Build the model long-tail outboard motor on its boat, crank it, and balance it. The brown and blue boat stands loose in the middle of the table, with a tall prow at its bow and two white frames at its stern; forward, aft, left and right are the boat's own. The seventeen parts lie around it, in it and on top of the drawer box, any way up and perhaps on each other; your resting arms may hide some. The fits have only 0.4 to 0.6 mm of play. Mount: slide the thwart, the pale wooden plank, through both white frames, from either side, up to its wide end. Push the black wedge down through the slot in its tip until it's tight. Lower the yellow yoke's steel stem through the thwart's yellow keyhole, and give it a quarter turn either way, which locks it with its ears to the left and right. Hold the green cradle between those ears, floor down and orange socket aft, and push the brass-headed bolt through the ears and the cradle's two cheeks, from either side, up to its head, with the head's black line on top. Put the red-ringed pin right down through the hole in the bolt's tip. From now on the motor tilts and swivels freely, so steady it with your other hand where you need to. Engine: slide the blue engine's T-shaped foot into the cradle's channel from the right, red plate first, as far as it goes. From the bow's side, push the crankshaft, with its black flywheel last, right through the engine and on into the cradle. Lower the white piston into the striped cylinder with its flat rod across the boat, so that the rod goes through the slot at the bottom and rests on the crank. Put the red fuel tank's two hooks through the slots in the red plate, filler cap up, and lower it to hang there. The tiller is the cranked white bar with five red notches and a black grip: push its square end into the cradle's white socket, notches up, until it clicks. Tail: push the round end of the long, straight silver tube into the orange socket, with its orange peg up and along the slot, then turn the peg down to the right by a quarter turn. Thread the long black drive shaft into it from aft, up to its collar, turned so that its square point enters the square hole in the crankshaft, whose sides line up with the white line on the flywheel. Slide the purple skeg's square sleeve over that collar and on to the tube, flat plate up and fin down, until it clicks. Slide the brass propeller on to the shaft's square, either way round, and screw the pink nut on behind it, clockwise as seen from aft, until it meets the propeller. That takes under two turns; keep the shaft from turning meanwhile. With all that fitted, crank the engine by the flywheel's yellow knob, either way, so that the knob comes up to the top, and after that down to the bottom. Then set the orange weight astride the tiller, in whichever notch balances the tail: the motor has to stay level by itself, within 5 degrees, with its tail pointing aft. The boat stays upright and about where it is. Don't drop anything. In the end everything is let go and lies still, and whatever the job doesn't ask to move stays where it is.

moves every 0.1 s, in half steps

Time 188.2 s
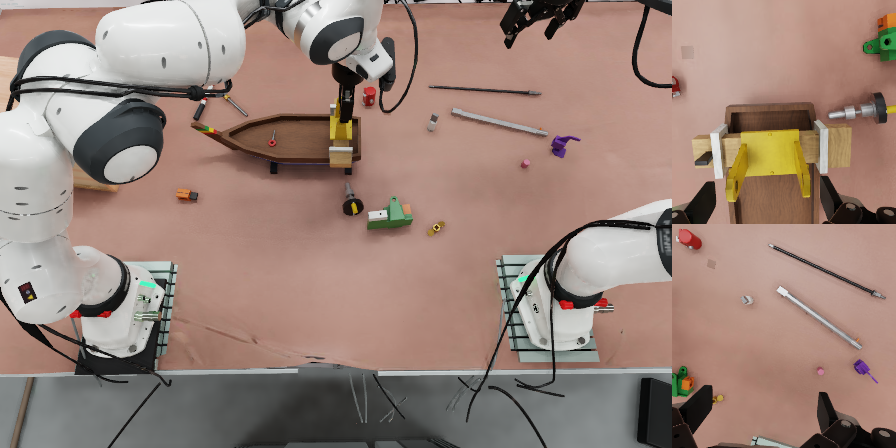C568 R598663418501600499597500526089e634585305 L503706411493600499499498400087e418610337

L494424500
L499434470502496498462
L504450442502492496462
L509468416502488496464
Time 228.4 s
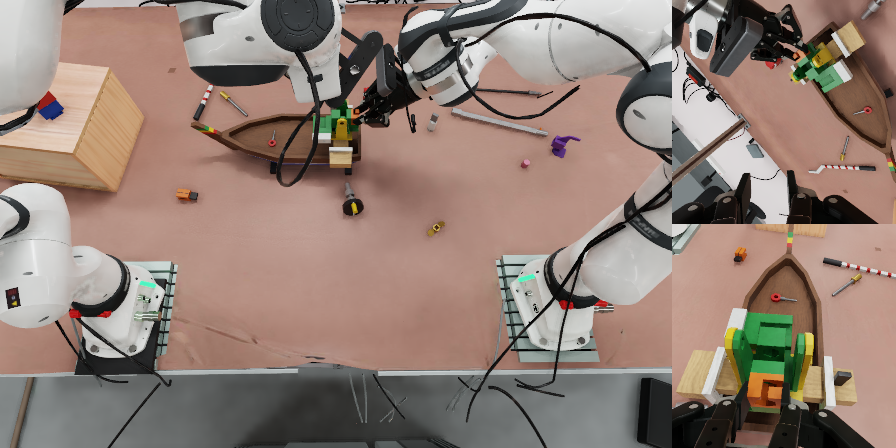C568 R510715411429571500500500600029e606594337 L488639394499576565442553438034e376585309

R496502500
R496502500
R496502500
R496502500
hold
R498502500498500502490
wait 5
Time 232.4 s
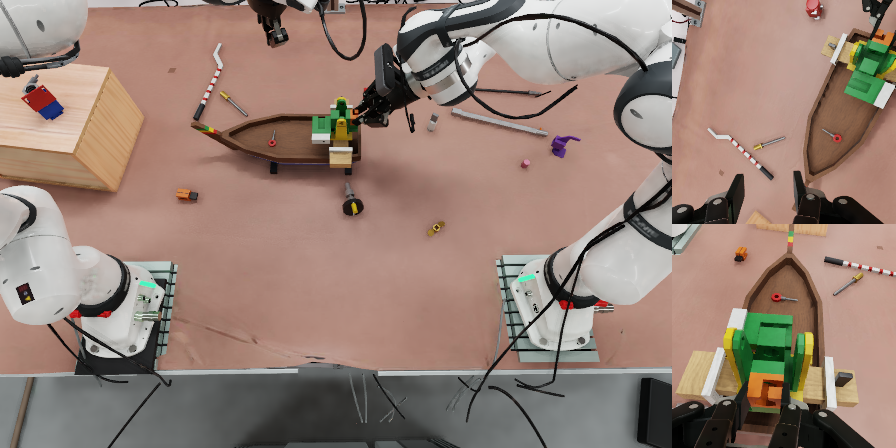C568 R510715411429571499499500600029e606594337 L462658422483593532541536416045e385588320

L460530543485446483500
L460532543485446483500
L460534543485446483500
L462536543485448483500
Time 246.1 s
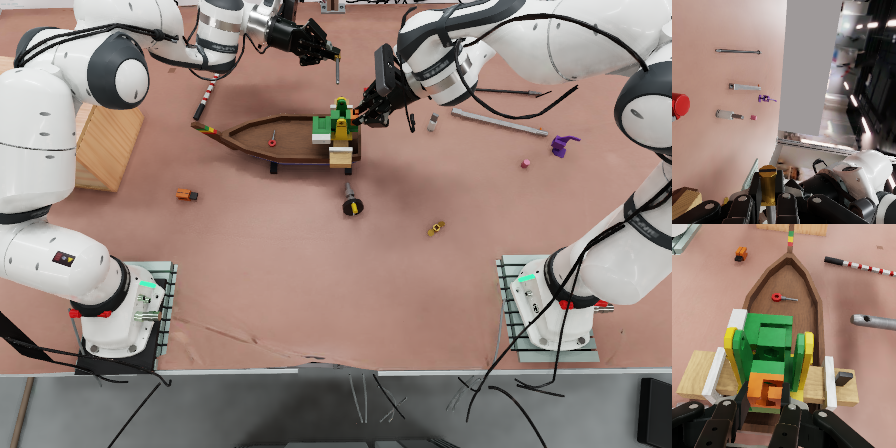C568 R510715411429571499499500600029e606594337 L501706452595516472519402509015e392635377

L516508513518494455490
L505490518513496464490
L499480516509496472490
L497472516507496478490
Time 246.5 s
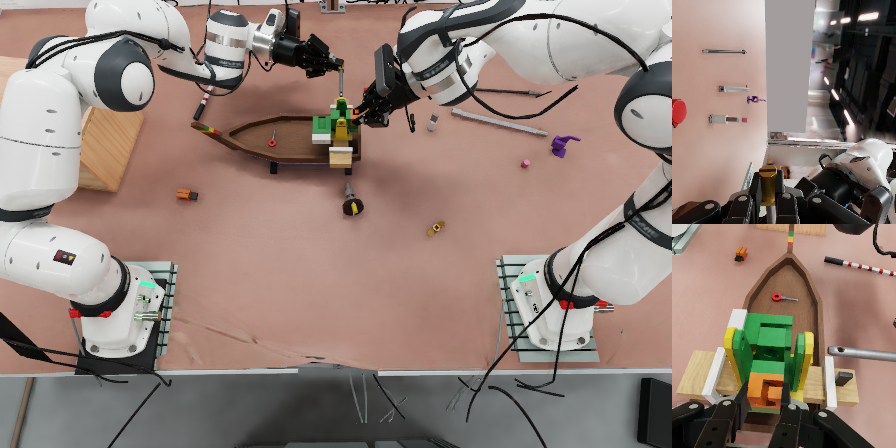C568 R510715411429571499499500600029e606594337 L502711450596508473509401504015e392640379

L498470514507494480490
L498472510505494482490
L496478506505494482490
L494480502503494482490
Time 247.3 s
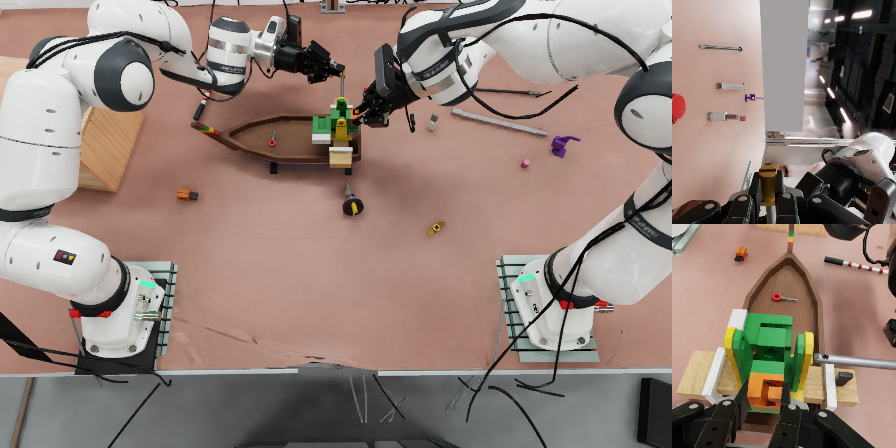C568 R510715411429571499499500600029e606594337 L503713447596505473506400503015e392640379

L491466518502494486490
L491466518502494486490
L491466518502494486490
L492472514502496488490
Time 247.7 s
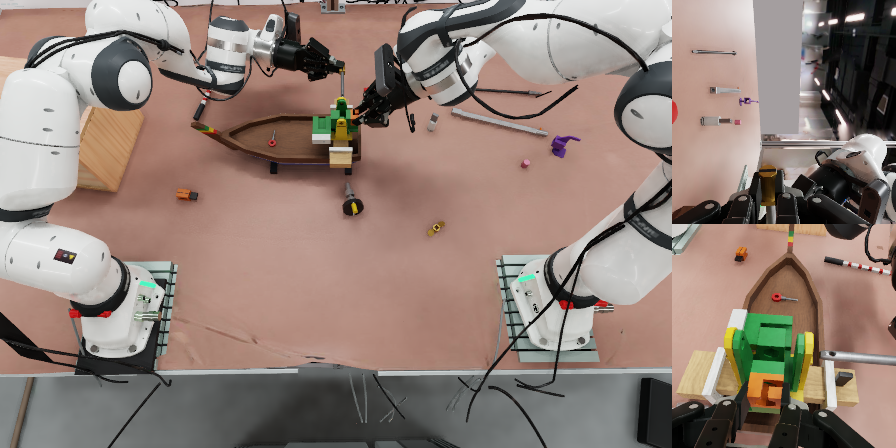C568 R510715411429571499499500600029e606594337 L503710448597502474503400502015e391640379

L492482508502498492490
L496492504
hold
L504502498
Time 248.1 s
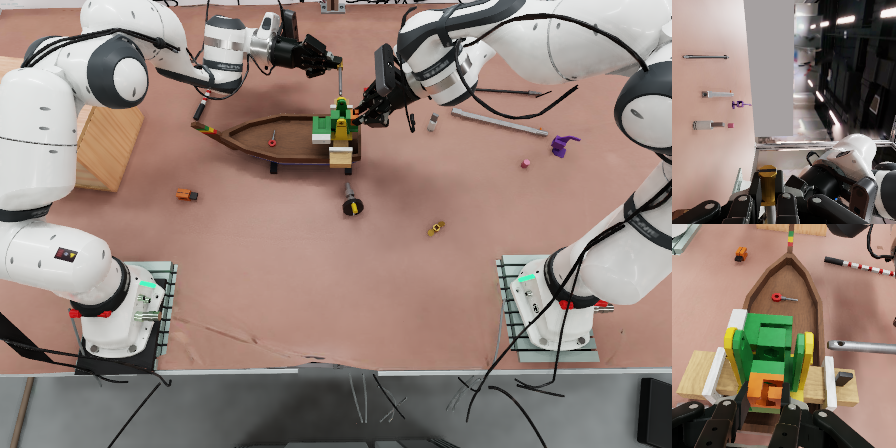C568 R510715411429571499499501600029e606594337 L501708449597500475500400501015e389640380

L504502498
L504502498
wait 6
L500502502
L498502504
L498504498
L498504492
L498504488
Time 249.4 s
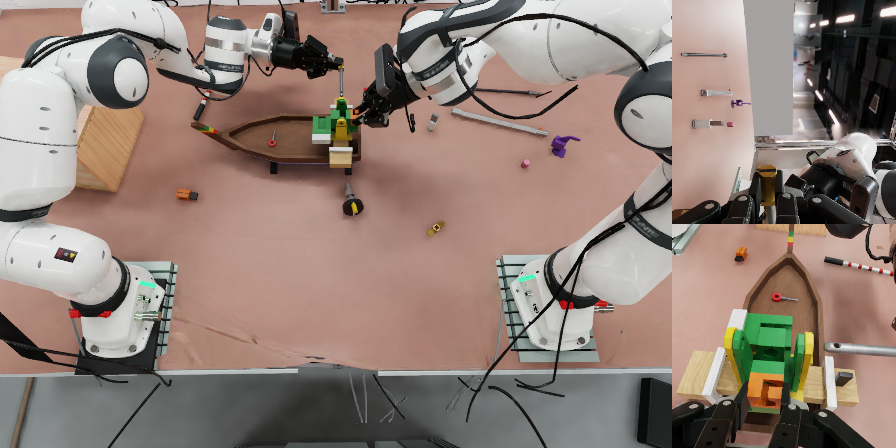C568 R510715411429571499499501600029e606594337 L502709449597499475500400501015e390640380

L498502486
L498500486
L498496486
L498494488
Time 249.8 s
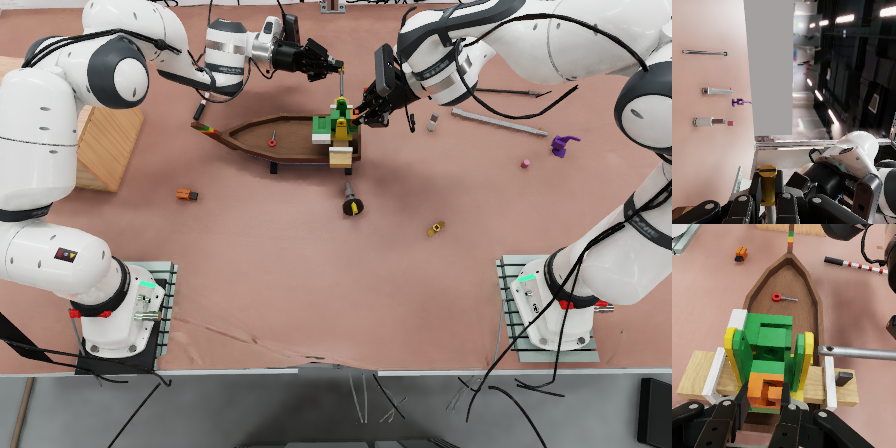C568 R510715411429571499499501600029e606594337 L502710447597499475499400501015e390640380

L498492488
L498492488
L498492488
L498492488
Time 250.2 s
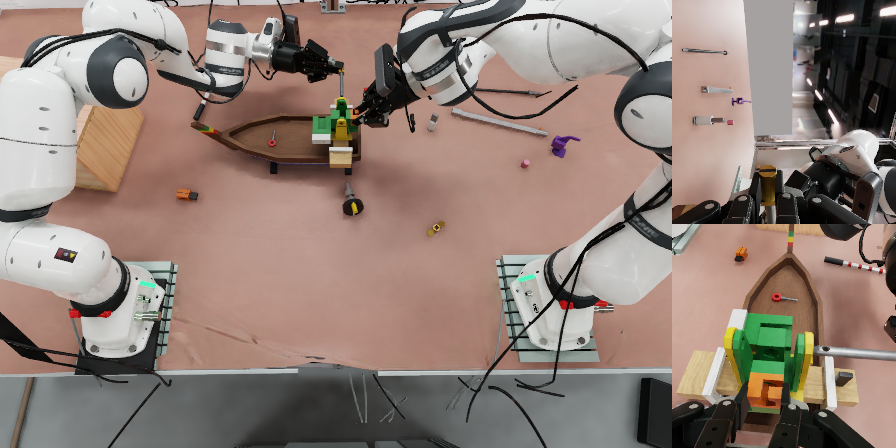C568 R510715411429571499499501600029e606594337 L502710446597499474499400501015e390639380

L498492488
L498492490
L498492492
L498492492
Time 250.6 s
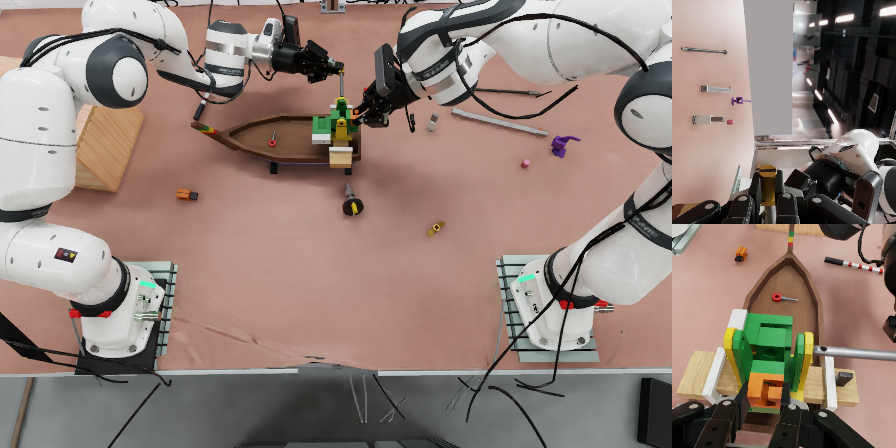C568 R510715411429571499499501600029e606594337 L502710446597499475499400501015e390639379

L498492494
L498492494
L498494494
L498496494
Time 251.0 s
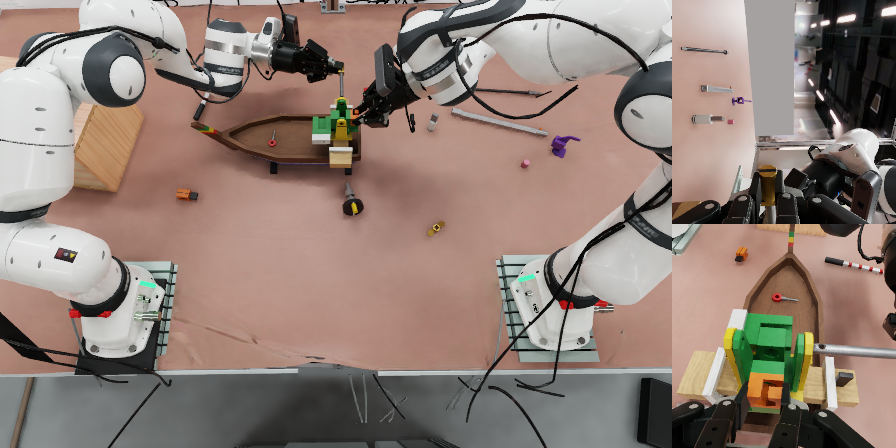C568 R510715411429571499499500600029e606594337 L502709445597500475500400501015e389637379

hold
hold
L500500504
L500500504
L500500506
L500500504
L500500504
L500500504
L500500504
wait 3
L500500498
L500500494
L500500490
L500500486500500498490
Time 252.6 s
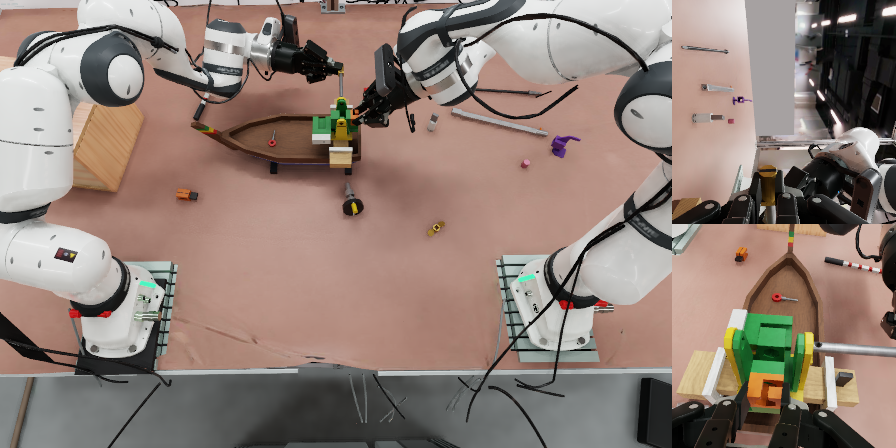C568 R510715411429571499499501600029e606594337 L502709445597500475500400501015e389636378

L499500478
L499500474
L497500468
L495500466
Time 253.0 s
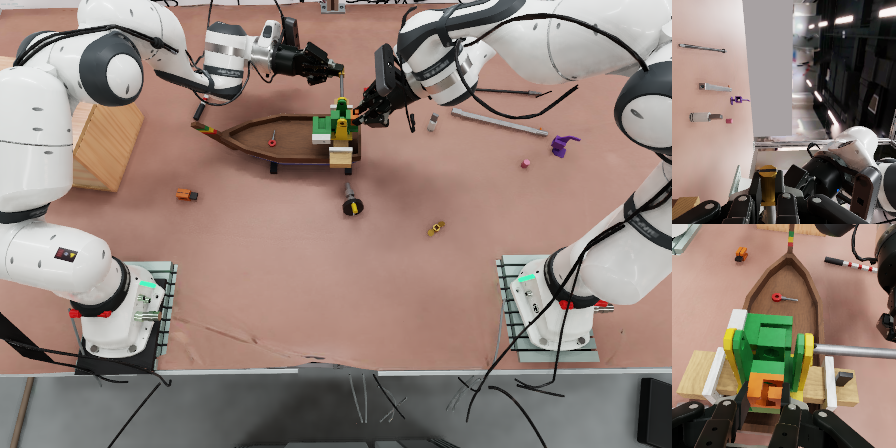C568 R510715411429571499499501600029e606594337 L502709444597499475499400501015e389636378

L495500462
L497500460
L497500460
L495500460
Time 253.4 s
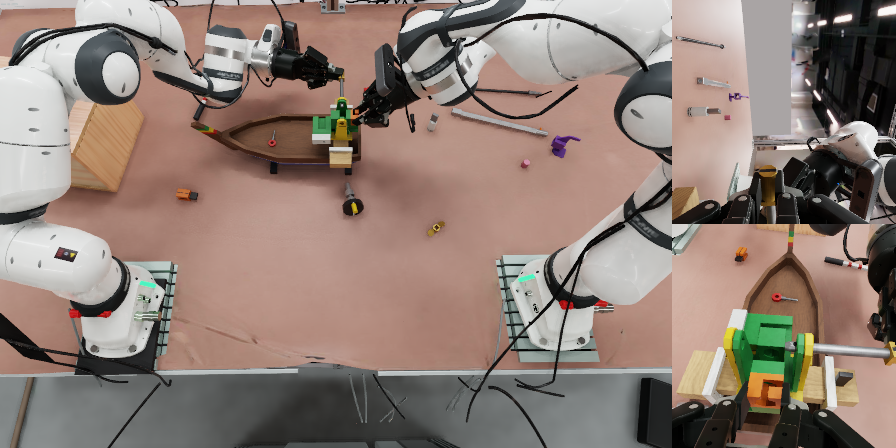C568 R510715411429571499499501600029e606594337 L503709440597498475499400501015e389634378

L495500462
L495500464
L495500466
L495500470
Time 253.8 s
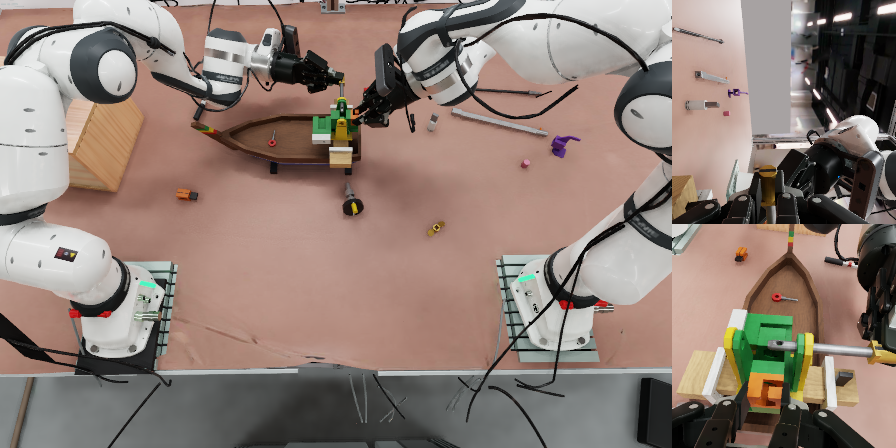C568 R510715411429571499499501600029e606594337 L503709436597498475498400501015e389632377

L495500472
L495500474
L495500480
L495500484
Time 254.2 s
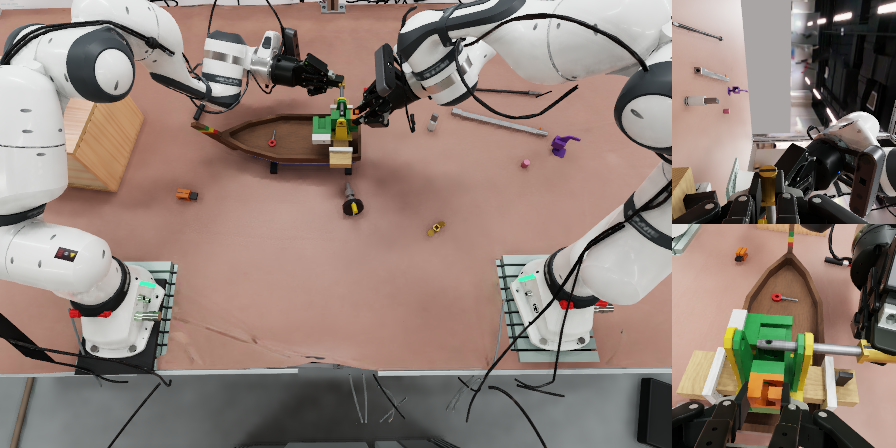C568 R510715411429571499499501600029e606594337 L503709434597498475498400501015e389630376

L494500488
L496500488
L496500488
L496500490
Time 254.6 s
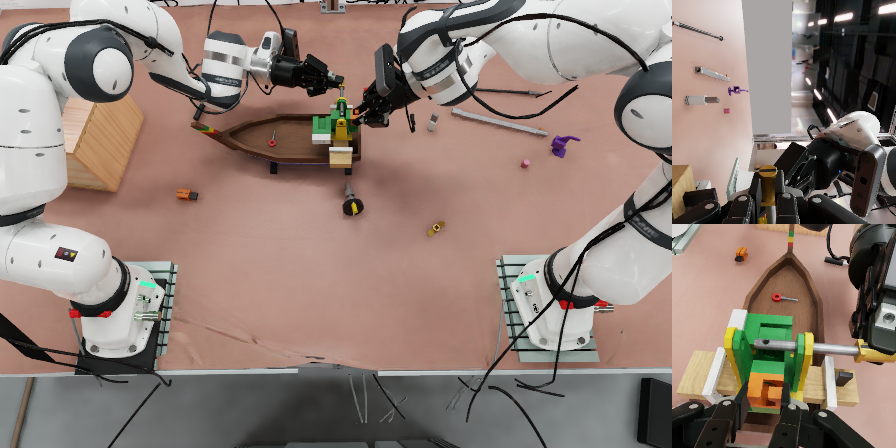C568 R510715411429571499499501600029e606594337 L502709434597498475499400501015e388630376

L496500492
L496500496
L496500498
hold
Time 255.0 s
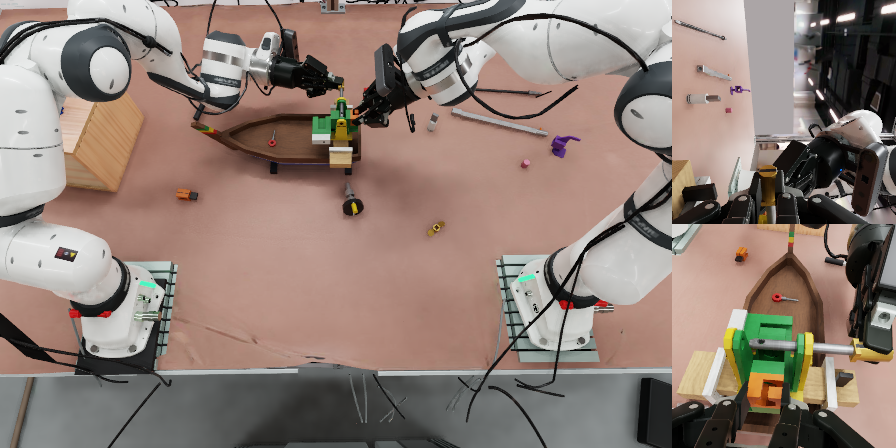C568 R510715411429571499499500600029e606594337 L502709433597500475500400501015e388628375

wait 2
L498500498
L500500494502502498490
L500500492
L500500490
L500500490
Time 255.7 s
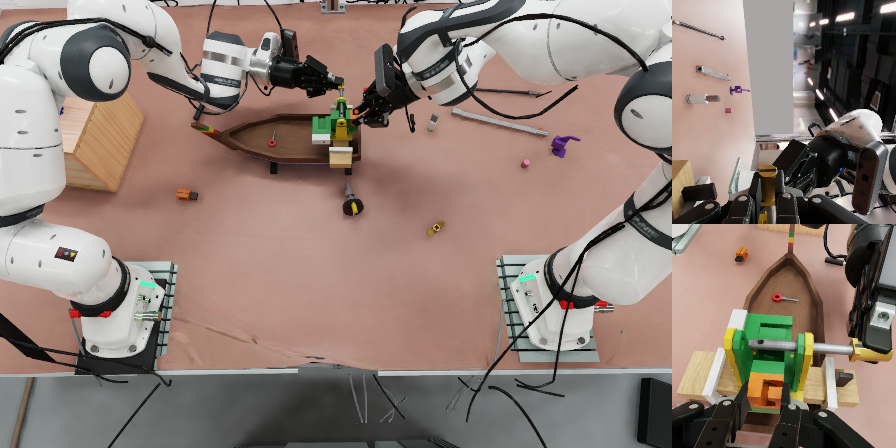C568 R510715411429571499499500600029e606594337 L502709432597500475500400500015e388628375

L500500488
L500500488
L500500488
L500500488
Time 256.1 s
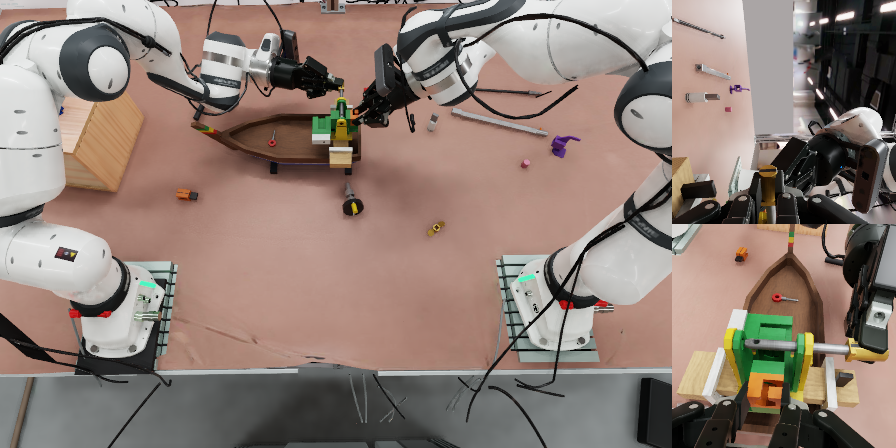C568 R510715411429571499499500600029e606594337 L502709432597500475500400500015e388628375

L500500488
L500500490
L500500492
L500500494
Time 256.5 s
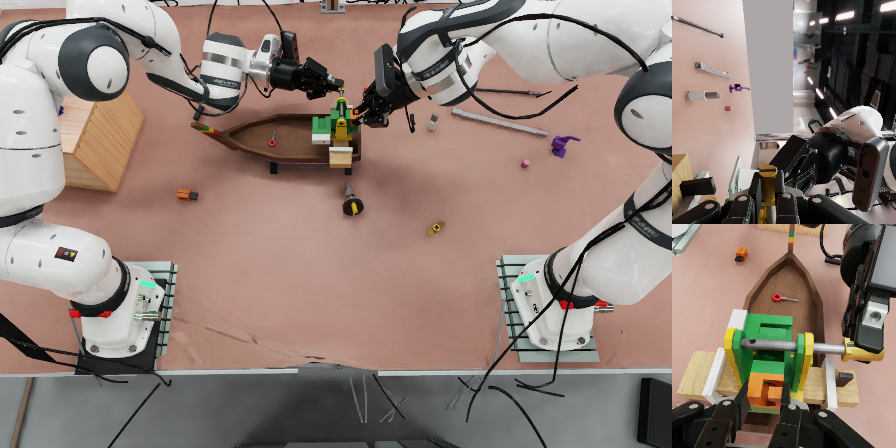C568 R510715411429571499499500600029e606594337 L502709431597499475499400500015e388627374

L500500496
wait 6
L500500496
L500500492
L500502488
L500502486
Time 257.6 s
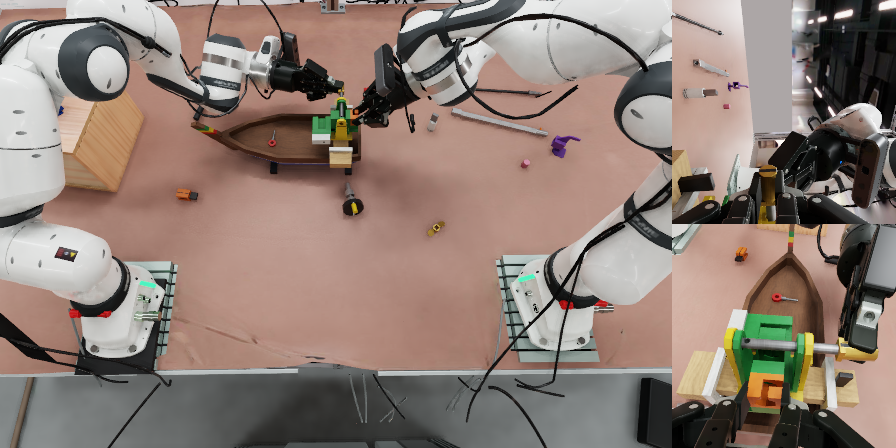C568 R510715411429571499499500600029e606594337 L502709429597499474499400500015e388627374

L499500484
L499500482
L499500482
L499500480
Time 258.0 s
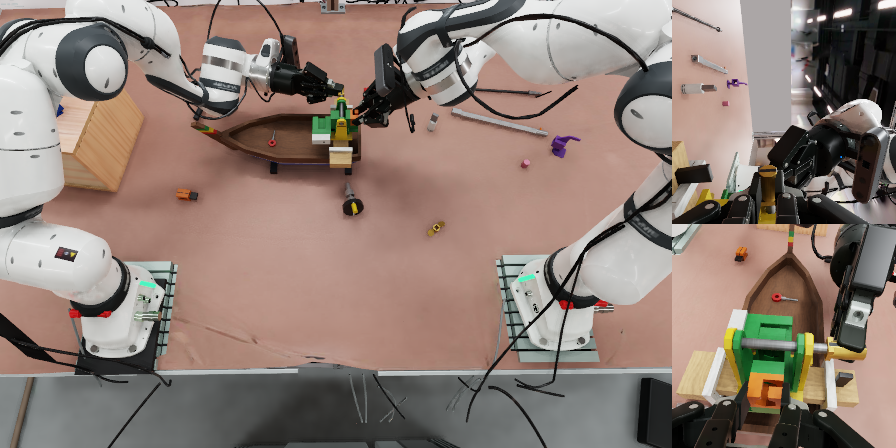C568 R510715411429571499499500600029e606594337 L502709427597498474498400500015e388626374

L499500484
L500500486
L500500488
L500500488
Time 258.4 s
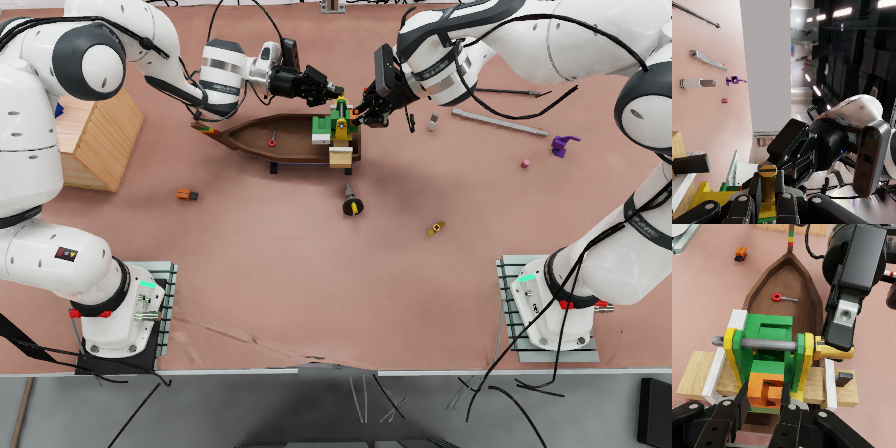C568 R510715411429571499499500600029e606594337 L502708425596498474498400500015e388625373

L500500494
L500500498
L500502498
hold
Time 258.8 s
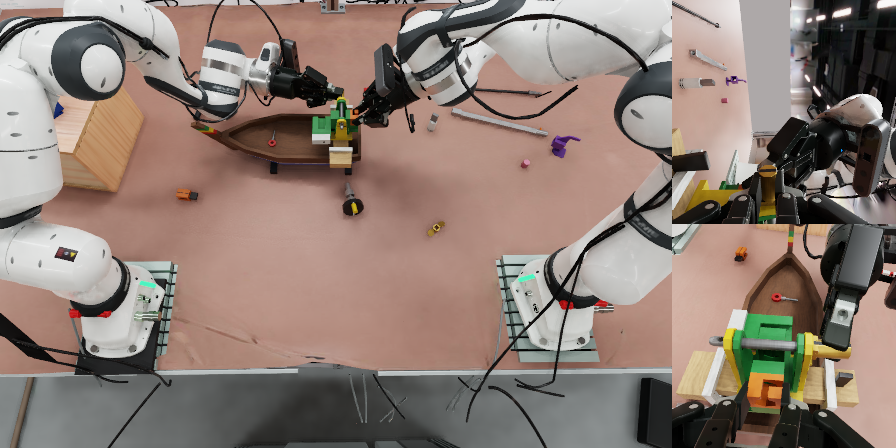C568 R510715411429571499499500600029e606594337 L502708424597498474498400500015e388625373

L500500498500500502514
L500502498500500502514
L500502498500500502514
L500500500500500502505
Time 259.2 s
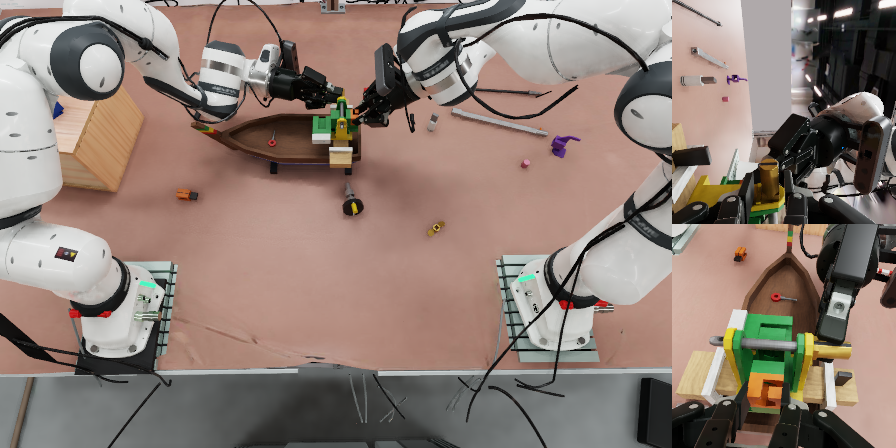C568 R510715411429571499500501600029e606594337 L502709423596498474499400501029e388624373

L502498506
L502498508
L504500506
L504500504
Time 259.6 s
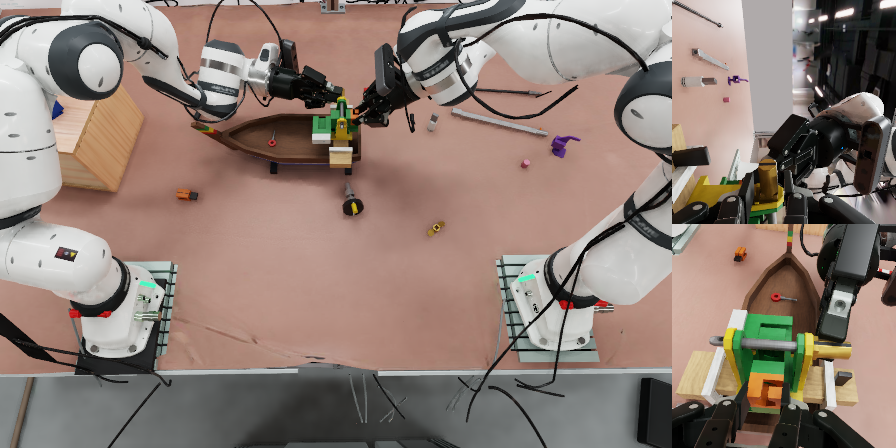C568 R510715411429571499500501600029e606594337 L502709423597499474499400500029e388624372

L504500504
L502500504
L502500504
L494500506
L488500508
L478500509
L472500509
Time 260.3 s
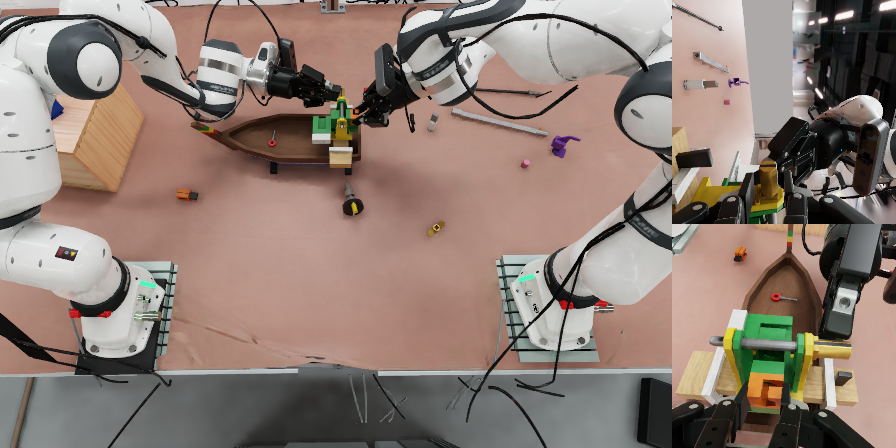C568 R510715411429571499500501600029e606594337 L500709425597499475499400500029e387624373

L460498507
L452496506
L440478506
L432462506
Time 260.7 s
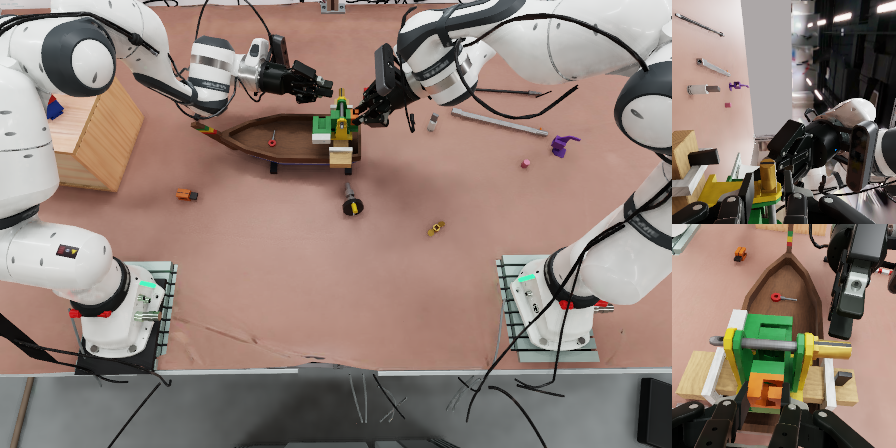C568 R510715411429571499500501600029e606594337 L495707428597499476498400499029e384623373

L440452498512512506521
L454448488523520515521
L467448483533526519519
L477448481537528521507
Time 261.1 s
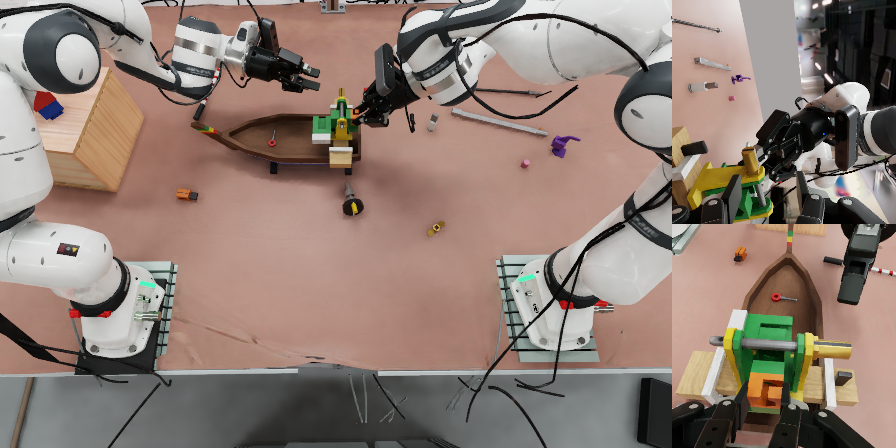C568 R510715411429571499500501600029e606594337 L488702429595505470502401489050e381618370

L479456483539530519500
L478464487541530519500
L478474487541532517500
L474480487543532516500
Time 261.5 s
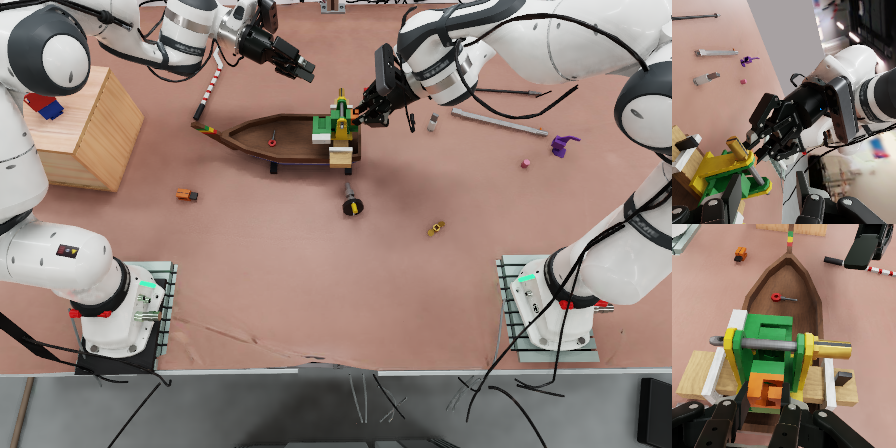C568 R510715411429571499500500600029e606594337 L485694427588524459509407465050e382611364

L473486485544534514500
L471488483544536514500
L467490483542538511500
L467492483542538511500
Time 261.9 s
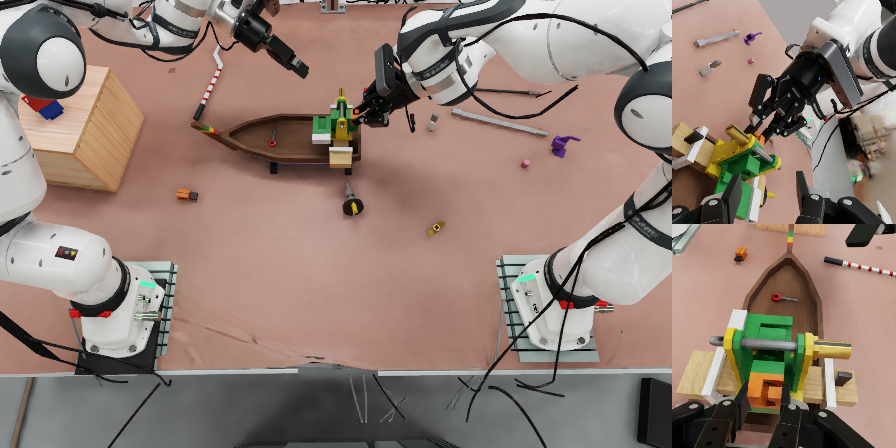C568 R510715411429571499499500600029e606594337 L480692425579540453508417444050e383608361

L465494483540538509500
L465498481540538509500
L463500479540540507500
L463502479540542507500
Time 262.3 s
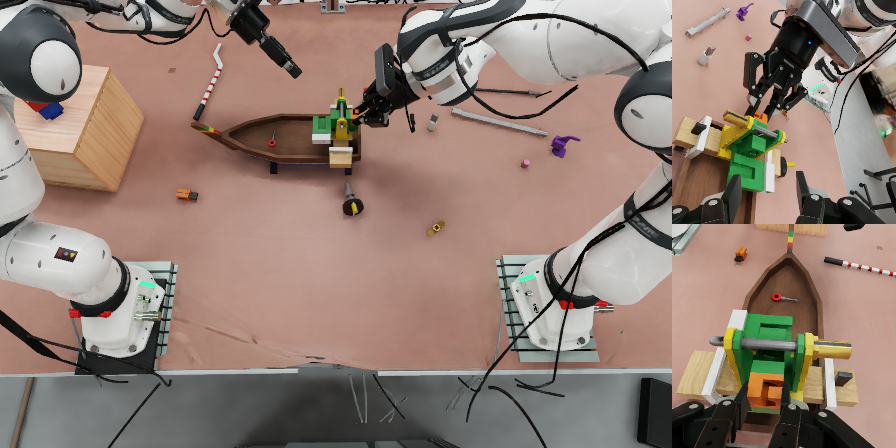C568 R510715411429571499499500600029e606594337 L476691423568553449500431427050e384606358

L461504479538542507500
L461506481538542507500
L461508481536542507500
L461510481536544507500
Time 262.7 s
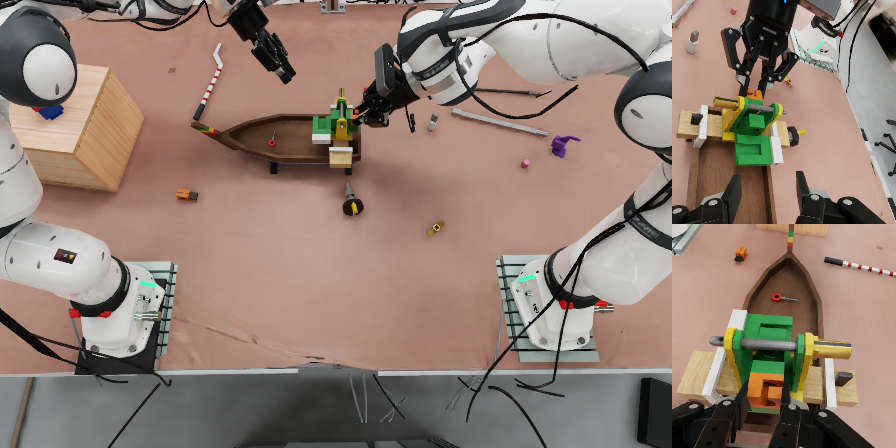C568 R510715411429571499499500600029e606594337 L471692421556565449486447416050e384603355

L461514481534544507500
L461516481534544507500
L461520481534544505500
L461522479534544505500
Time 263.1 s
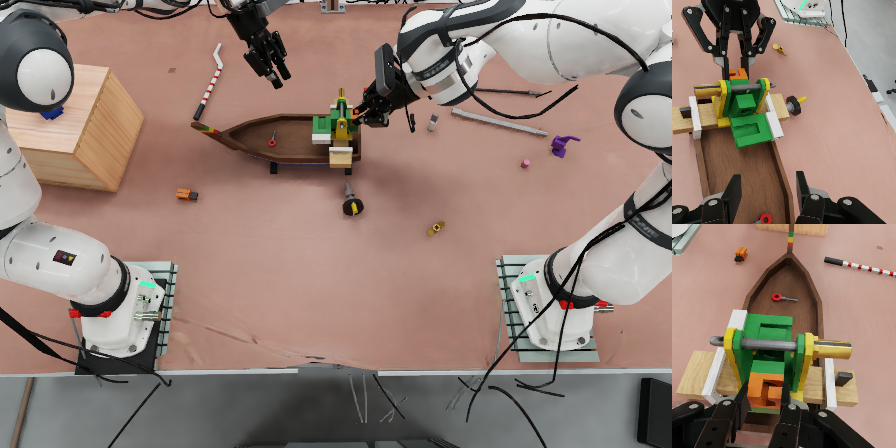C568 R510715411429571499499500600029e606594337 L467693419543575451468462413050e385601352

L461526479534544505500
L461526477534544505500
L463528477534546505500
L463528475532546505500
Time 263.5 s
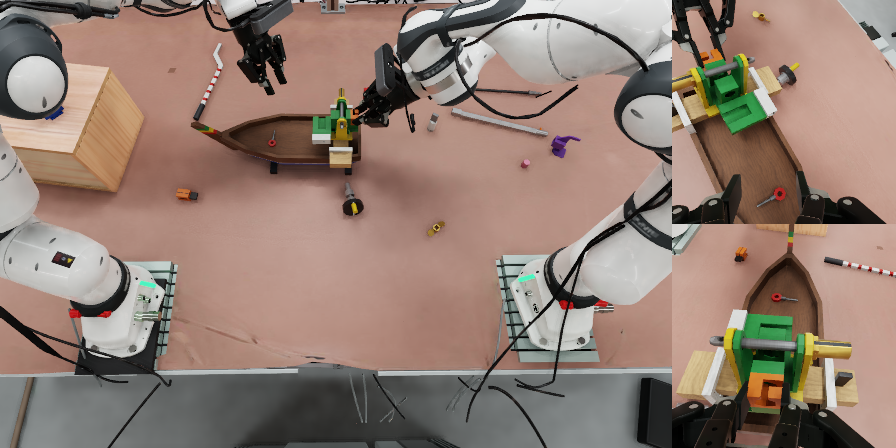C568 R510715411429571499499500600029e606594337 L463697417532584456449476417050e386599348

L465530475532546505500
L467530475530546505500
L467532475530548503500
L469532475530548503500
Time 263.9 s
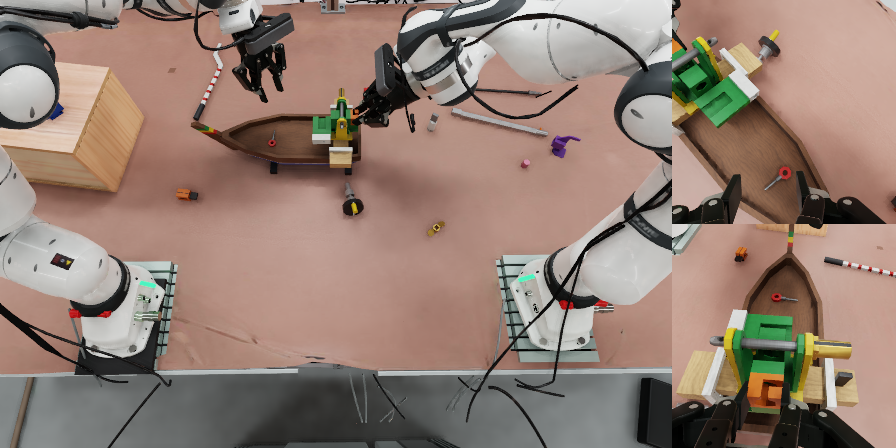C568 R510715411429571499499500600029e606594337 L459701415522591464431488428050e386596343

L471534475528548503500
L471534473528548505500
L473534473526548505500
L475534473526550505500
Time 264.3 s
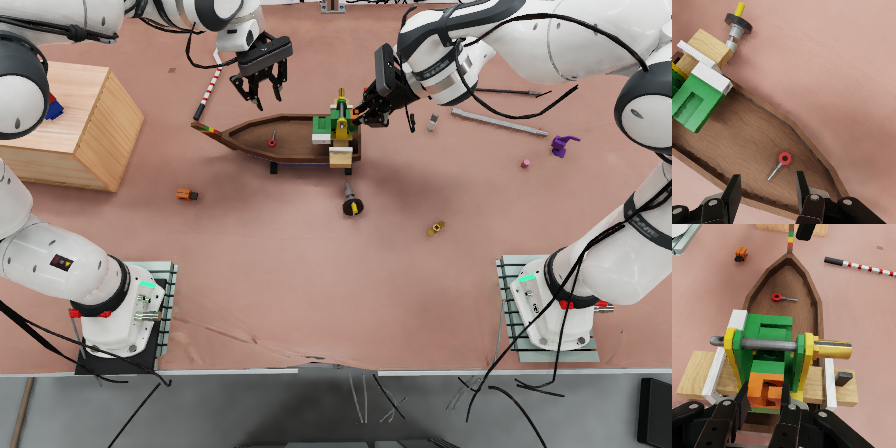C568 R510715411429571499499500600029e606594337 L457706413513595473416496446050e386594339

L477536475526550505500
L477538475526550505500
L479538475526550505500
L481538475524550505500
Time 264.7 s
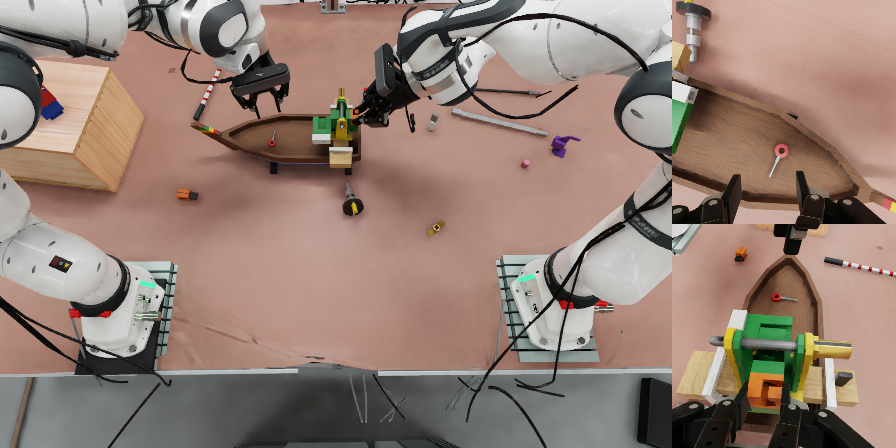C568 R510715411429571499499500600029e606594337 L456712411507598484405501468050e386592335

L483540473524550505500
L483540473524550505500
L485542473524550505500
L485544471524550507500
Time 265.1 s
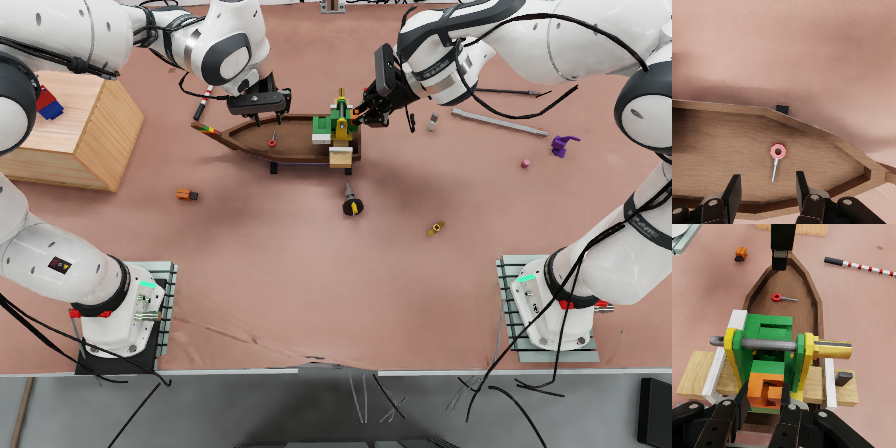C568 R510715411429571499499500600029e606594337 L455718409503600494401503490050e386592333

L487528478516536505500
L487526482510524504500
L486522490506516504500
L486524496506512504500
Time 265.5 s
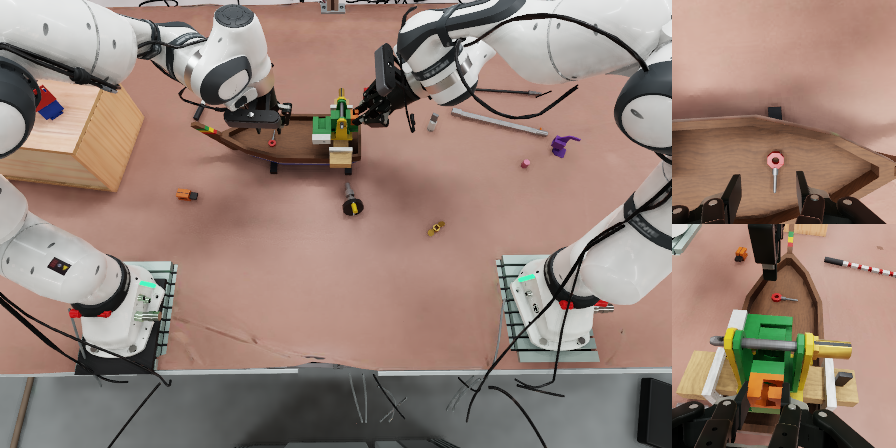C568 R510715411429571499499500600029e606594337 L455723406502600501400502505050e387591332

L490524496504510504500
L492524496502508502500
L496526496502508502500
L496528498502508502500
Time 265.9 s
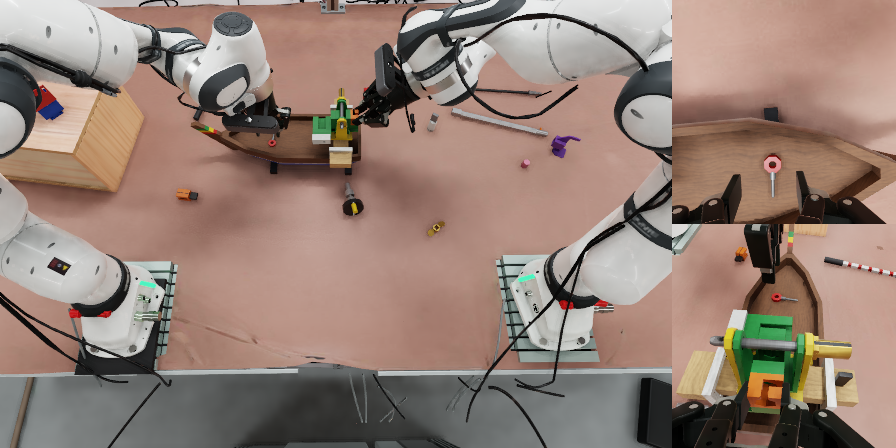C568 R510715411429571499499500600029e606594337 L454725406502600502400502508050e387591332

L498530500502508504500
L498528500500506504500
L500524500
L500520502
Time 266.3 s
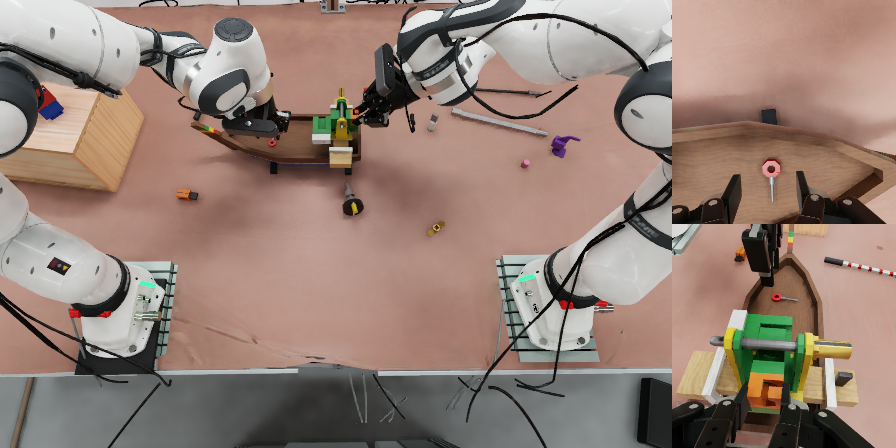C568 R510715411429571499499500600029e606594337 L454727405501600503401501510050e387592333

L500516502
L500516504
L500514504
L500510506
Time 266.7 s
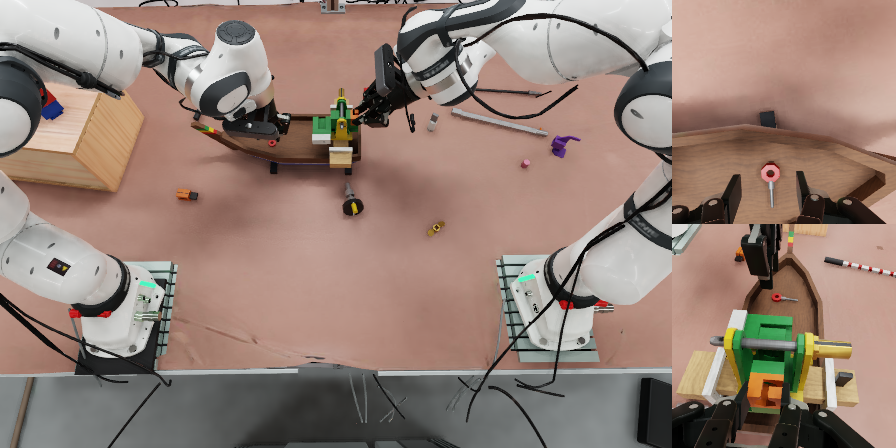C568 R510715411429571499499500600029e606594337 L453729405501600503401500511050e388592333

L502504506
L502500506
L504496506
L502496504
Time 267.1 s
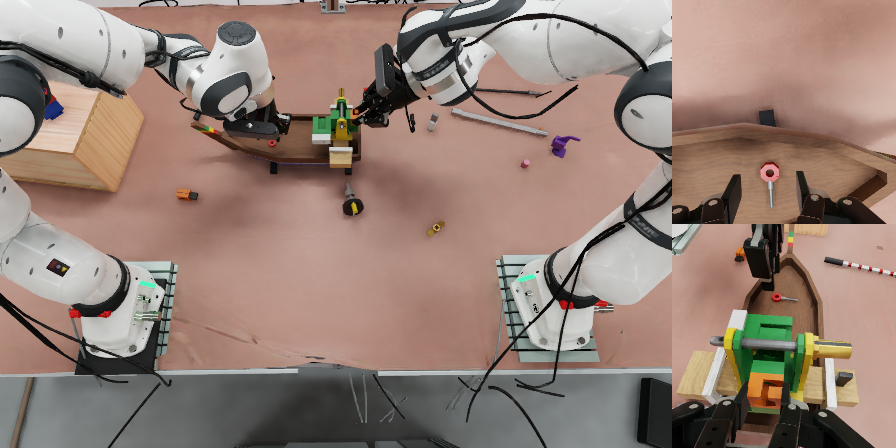C568 R510715411429571499499500600029e606594337 L454730406500600503401500511050e388592334

hold
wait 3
L500510500
L500520502
L502528502
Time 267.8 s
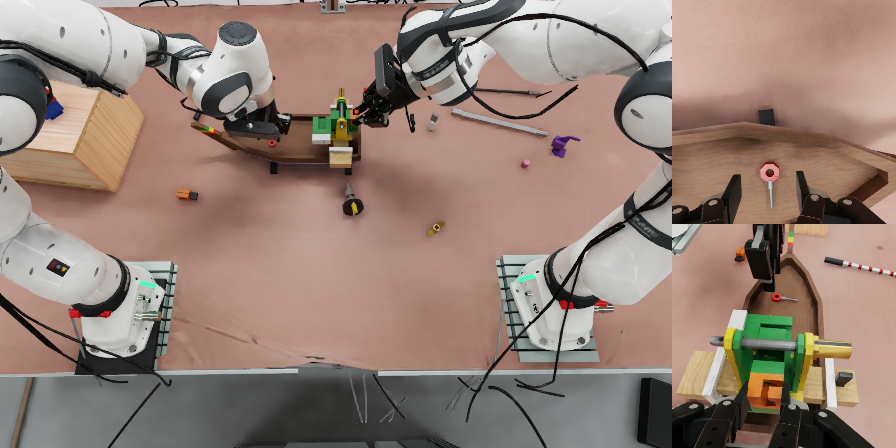C568 R510715411429571499499500600029e606594337 L453730406500600503401500512050e388593335

L504532502
L506532504
L506530504
L506522504
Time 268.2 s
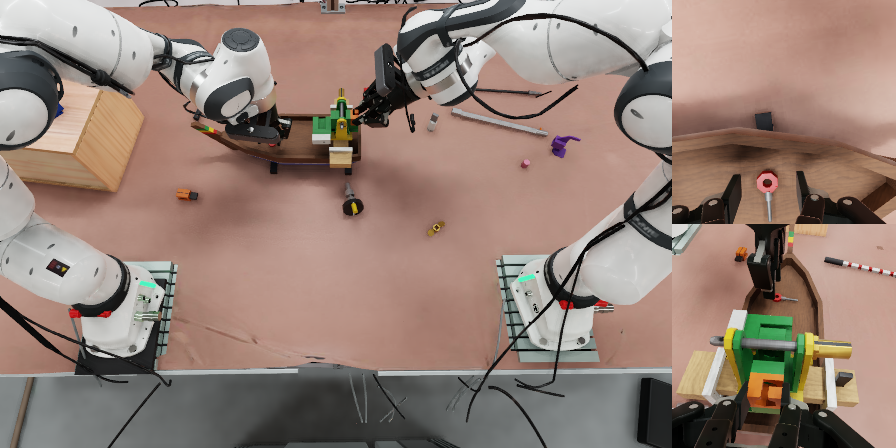C568 R510715411429571499499500600029e606594337 L453735406499600502401499513050e390594338

L506518504502496498500
L506516504502494498500
L506514504504496498500
L506514502
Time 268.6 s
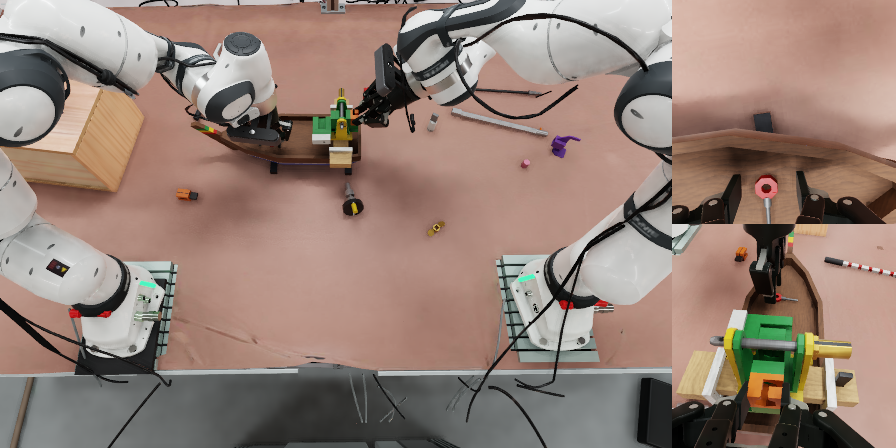C568 R510715411429571499499500600029e606594337 L453738406499600502401499513050e391595339

L506516502
L506512500
L504506502
L504502502
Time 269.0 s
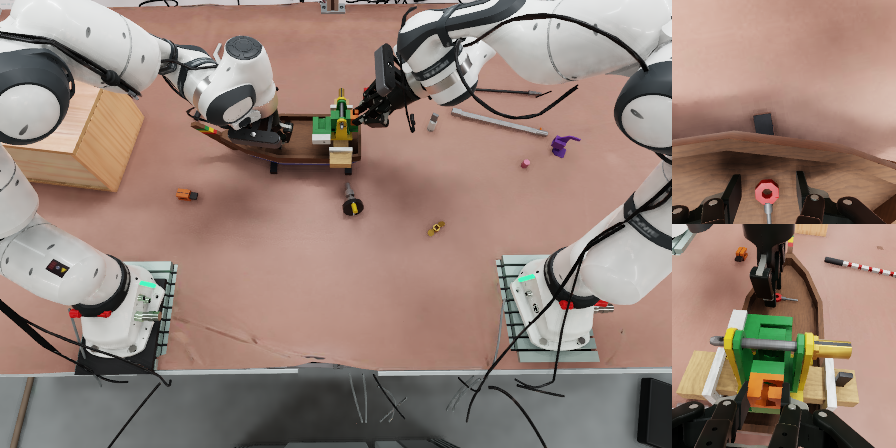C568 R510715411429571499499500600029e606594337 L453740406499600502401499513050e391596340

L504500502
L504498502
L504498502
hold
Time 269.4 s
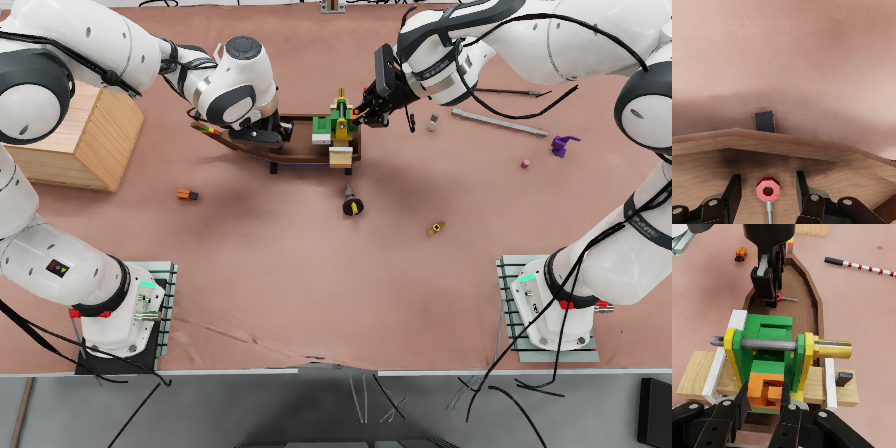C568 R510715411429571499499500600029e606594337 L454739407500600503401500512050e391596340

hold
hold
hold
L498502496
